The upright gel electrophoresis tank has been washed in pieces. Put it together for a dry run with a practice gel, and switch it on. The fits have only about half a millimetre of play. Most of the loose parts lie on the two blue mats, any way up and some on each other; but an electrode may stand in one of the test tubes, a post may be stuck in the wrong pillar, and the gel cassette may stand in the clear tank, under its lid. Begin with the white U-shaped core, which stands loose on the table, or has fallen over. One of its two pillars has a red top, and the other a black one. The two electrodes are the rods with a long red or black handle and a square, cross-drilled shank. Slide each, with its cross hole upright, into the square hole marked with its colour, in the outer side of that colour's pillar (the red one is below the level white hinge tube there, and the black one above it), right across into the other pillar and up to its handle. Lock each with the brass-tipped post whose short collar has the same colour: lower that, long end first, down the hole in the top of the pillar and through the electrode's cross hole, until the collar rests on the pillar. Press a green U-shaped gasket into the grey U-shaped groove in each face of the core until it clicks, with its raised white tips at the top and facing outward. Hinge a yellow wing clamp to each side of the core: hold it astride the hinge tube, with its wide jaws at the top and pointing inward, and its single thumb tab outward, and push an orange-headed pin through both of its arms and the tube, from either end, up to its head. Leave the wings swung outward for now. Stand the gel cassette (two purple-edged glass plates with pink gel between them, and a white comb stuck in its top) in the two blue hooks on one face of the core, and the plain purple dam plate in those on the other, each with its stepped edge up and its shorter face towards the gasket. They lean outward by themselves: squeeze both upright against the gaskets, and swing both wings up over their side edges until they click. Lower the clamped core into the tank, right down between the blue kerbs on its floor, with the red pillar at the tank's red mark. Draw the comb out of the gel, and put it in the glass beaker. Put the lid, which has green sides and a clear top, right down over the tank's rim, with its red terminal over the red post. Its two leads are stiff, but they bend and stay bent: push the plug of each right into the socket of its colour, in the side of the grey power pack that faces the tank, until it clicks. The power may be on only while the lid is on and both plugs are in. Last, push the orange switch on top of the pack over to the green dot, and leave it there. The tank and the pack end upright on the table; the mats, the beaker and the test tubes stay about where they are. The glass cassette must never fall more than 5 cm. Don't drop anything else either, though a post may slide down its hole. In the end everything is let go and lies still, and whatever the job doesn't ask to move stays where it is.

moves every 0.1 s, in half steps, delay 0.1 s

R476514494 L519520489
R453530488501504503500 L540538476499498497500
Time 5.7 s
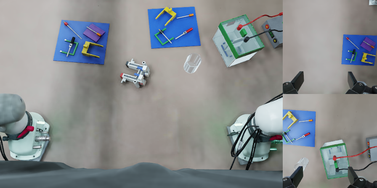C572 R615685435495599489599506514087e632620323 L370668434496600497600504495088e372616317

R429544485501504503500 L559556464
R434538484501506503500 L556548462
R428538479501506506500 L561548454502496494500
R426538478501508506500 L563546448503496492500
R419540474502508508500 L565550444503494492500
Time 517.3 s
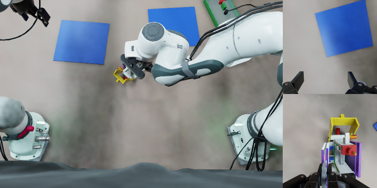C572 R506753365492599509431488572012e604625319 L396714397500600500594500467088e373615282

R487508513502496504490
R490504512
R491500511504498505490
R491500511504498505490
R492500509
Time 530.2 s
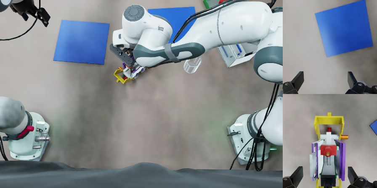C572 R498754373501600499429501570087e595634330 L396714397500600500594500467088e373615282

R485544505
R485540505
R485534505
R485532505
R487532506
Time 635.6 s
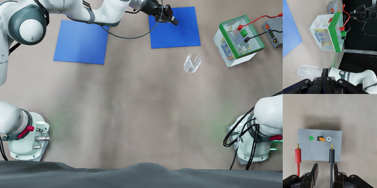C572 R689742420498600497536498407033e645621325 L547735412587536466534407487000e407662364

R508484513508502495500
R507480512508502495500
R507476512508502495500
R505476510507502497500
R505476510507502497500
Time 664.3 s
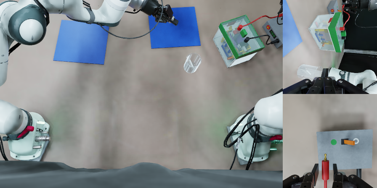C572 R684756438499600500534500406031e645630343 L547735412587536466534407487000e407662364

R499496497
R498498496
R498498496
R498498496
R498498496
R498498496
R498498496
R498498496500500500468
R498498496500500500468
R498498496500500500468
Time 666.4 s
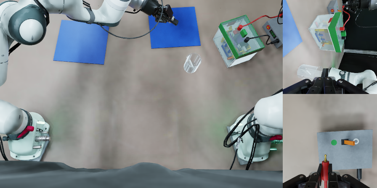C572 R684756438499600500534500406013e645630343 L547735412587536466534407487000e407662364

hold
hold
hold
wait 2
R478508490501496498490
R456514476502494497490
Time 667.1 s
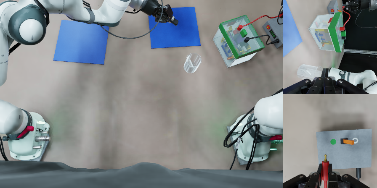C572 R684756438499600500534500406013e645629342 L547735412587536466534407487000e407662364

R438520467503492495490
R429520459503492495490
R435526458503492492490
R447530461503494492490
R465542470503494492490
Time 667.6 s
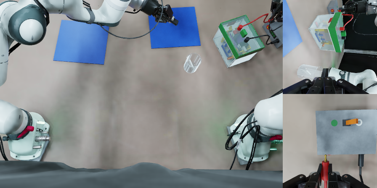C572 R671760432500600500537501407013e642627339 L547735412587536466534407487000e407662364

R480550480502496494490
R498540489502496494490
R507542497502498494490
R511542505
R512544508
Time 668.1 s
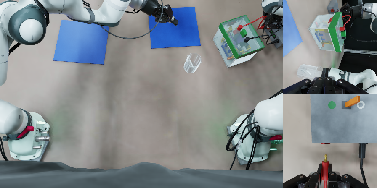C572 R665766428500600501539501408013e640627338 L547735412587536466534407487000e407662364

R514544511
R515542514
R518540516
R518534516
R518530516
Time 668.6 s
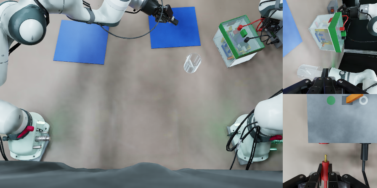C572 R665771427501600501539500408013e640628341 L547735412587536466534407487000e407662364

R519528519
R519526519
R520526520
R520524520
R520522520
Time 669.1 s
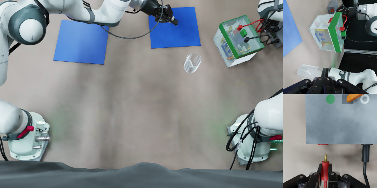C572 R665773427502600501539500408013e640629342 L547735412587536466534407487000e407662364

R520520520
R520518520
R517516521
R512512518
R506506513
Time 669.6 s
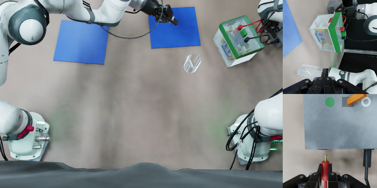C572 R667775428503600501539500408013e640630344 L547735412587536466534407487000e407662364

R502502508
R499496502
R498494499
R499494497
R499494497
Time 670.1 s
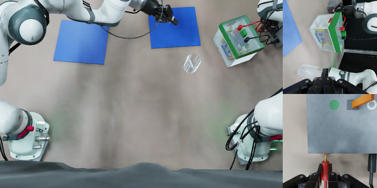C572 R668776430503600502539500408013e641632346 L547735412587536466534407487000e407662364

R499494497
R498494496
R498494496
R498494496
R499494494
R500494496
R500494496
R500496496
R499498494
R499500494
R499500494
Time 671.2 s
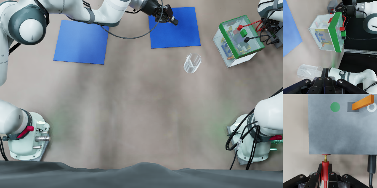C572 R668775430503600502540501408013e641631345 L547735412587536466534407487000e407662364

R499500494
R499502494
R499502494
R499502494
R500502496
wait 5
R502502501
R503502502
R503502502
R505502503
R507502504
R507502504
R507502504
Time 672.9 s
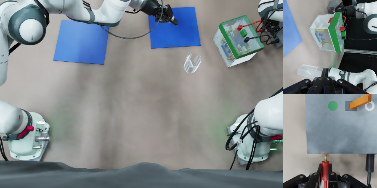C572 R669776429503600502539500408013e641631345 L547735412587536466534407487000e407662364

R506502506
R507502507
R507502507
R507502507
R506502509
R506502509
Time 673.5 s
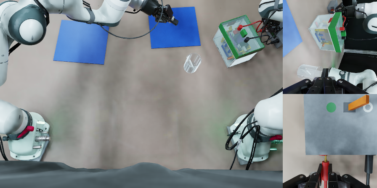C572 R669776429503600502539500408013e641631345 L547735412587536466534407487000e407662364

R506502509
R505502510
R505502510
R505502510
R505502510
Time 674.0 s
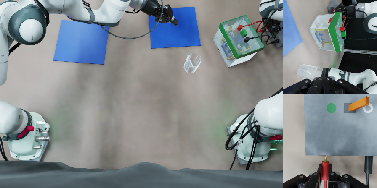C572 R670775429503600501539500408013e641631345 L547735412587536466534407487000e407662364

R506502509
R505502508
R505502508
R505502508
R506502506
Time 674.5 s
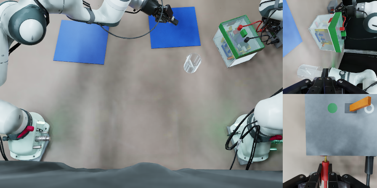C572 R670776429502600501540500408013e641632345 L547735412587536466534407487000e407662364

R504502505
R505502503
R500502496
R495502492
R489500491
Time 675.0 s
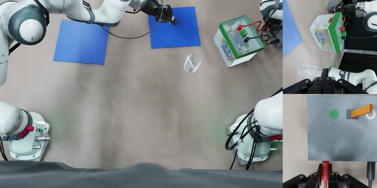C572 R672776431503600502539501408013e642632346 L547735412587536466534407487000e407662364

R488500490
R488500490
R490500493
R492500495497502501490
R493500496
R497500498
hold
R498500499
R501500498
R503500499
R504500500
R506500502
R508500503
R509500504
R509500504
R509500504
R509500504
R509500504
R508500503
R508500503
R506502502
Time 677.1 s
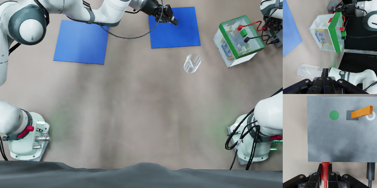C572 R672776432503600501539500408013e642633347 L547735412587536466534407487000e407662364

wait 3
R503500499
R504500500
R504500500
R506500502
R506500502
R508500503
R508500503
R508500503
R508500503
R508500503
R506500502
R506500502
R506500502
R506500502
R506500502
R506500502
R506500502
R506500502
R506500502
R503500499501500498515
R498498499500500500515
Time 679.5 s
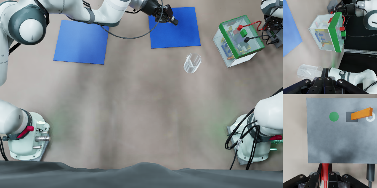C572 R673776432503600501538500408013e642633347 L547735412587536466534407487000e407662364

R498498499500500500515
R497498498500500500509
R487498499
R483498496
R482498495
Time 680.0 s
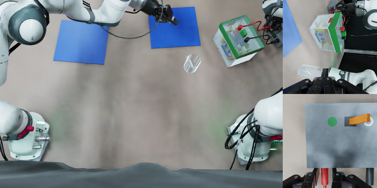C572 R675776432503600501537500407028e642633348 L547735412587536466534407487000e407662364

R482496495
R482496495
R482496495
R483496494
R488496492
R494496491
R498496492
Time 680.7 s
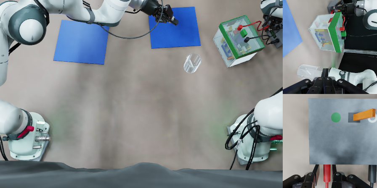C572 R673776432503600501538500408028e642633348 L547735412587536466534407487000e407662364

R500494493
R500492496
R499492497
R501494498
hold
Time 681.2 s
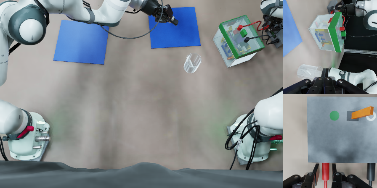C572 R672776432503600501538500408028e642633347 L547735412587536466534407487000e407662364

hold
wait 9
R502480501
R502458501499500502500
R503436499498498503500
R501420498
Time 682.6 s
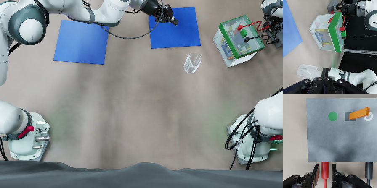C572 R673774431502600501538500407028e642632345 L547735412587536466534407487000e407662364

R511416486500498504500
R522420474
R527440465
R525462461
R518478464498494499500
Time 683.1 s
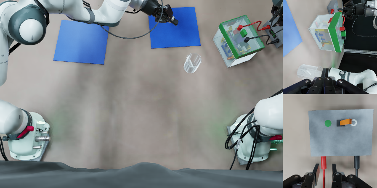C572 R675761430500600501535501406028e643627338 L547735412587536466534407487000e407662364

R512486470498492499500
R510488473498492499500
R511486476498492499500
R512484477498492499500
R513484480498492499500
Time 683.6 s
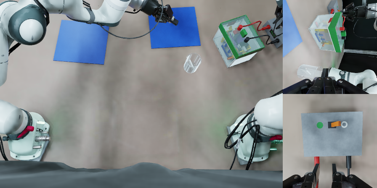C572 R678759426500600501535501406028e643625335 L547735412587536466534407487000e407662364

R508486484498492499500
R506488487498492499500
R502490489498492499500
R501492491498492499500
R503492492498492499500
R503492492498492499500
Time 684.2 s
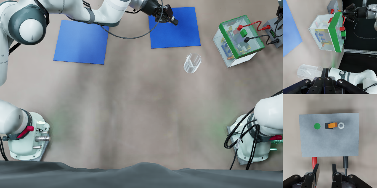C572 R679759424500600500536500407028e643624333 L547735412587536466534407487000e407662364

R503492492
R502494494
R500496496
hold
hold
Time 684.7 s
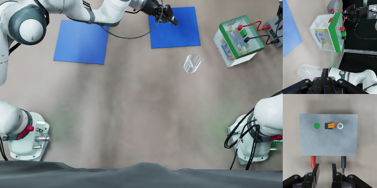C572 R679757423500600500538500408028e643624332 L547735412587536466534407487000e407662364

hold
hold
hold
R526502500500500500472
R550504499500500500472
R574504500500502500472
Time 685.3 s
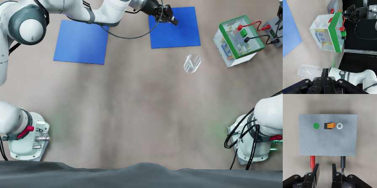C572 R680757423500600500539500408020e644624332 L547735412587536466534407487000e407662364

R586504503500502500486
R582506510
R570510517
R556514520
R535516523
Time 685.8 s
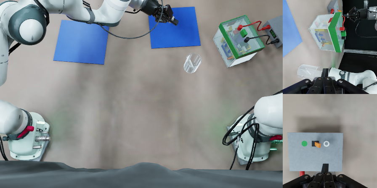C572 R694756420501600500539500408000e647624332 L547735412587536466534407487000e407662364

R528516523
R524516525
R524514522
R524512522
R522512521
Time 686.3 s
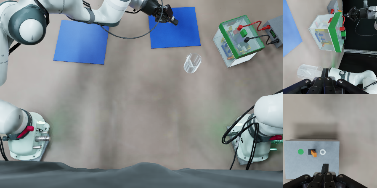C572 R700757420502600499539499408000e649625334 L547735412587536466534407487000e407662364

R522512521
R521514523
R516514523501502506500
R511514524501502506500
R504514524501502506500
